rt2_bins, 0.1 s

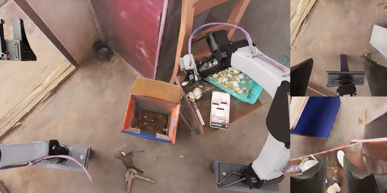R 342 -118 46, -22 72 -66, 97 24 -6, 26. L 280 407 308, 46 0 -89, 1 -100 1, 87. Camera 67 -1 735, 27 7 -96, 10 -99 -4

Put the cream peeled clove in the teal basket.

0 128 129 128 129 127 129 179 128 128 128 128 128 128 0
